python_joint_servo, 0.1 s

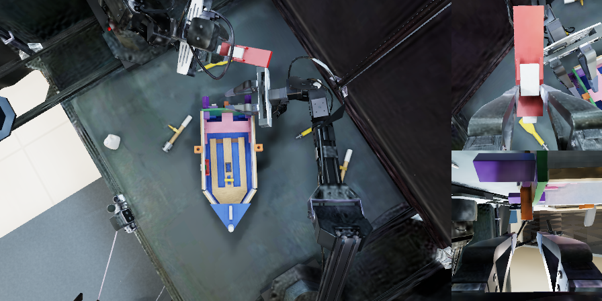R joints -32 52 -35 72 86 74, 108 112 134, -82 46 -33, -50 -87 3, 26. L joints 2 -30 41 53 55 -57, 148 182 259, 67 -45 -60, -70 -65 -29, 21. Camera -4 -55 863, 5 8 -100, 85 -52 0
right.servo_j([-0.554, 0.903, -0.603, 1.249, 1.497, 1.296])
right.gripper.move(0.026)
left.servo_j([0.027, -0.523, 0.722, 0.923, 0.966, -0.986])
left.gripper.move(0.021)

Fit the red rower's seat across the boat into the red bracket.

left.servo_j([-0.161, -0.427, 0.684, 1.136, 1.095, -1.209])
left.gripper.move(0.000)
